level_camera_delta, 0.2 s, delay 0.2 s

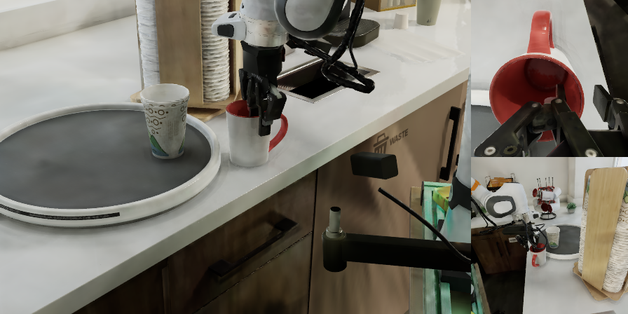R 44 521 1129, -4 100 8, 44 8 -90, 36. Camera 613, 0 46 89, 100 0 0

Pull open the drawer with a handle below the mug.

R501477500499500499499
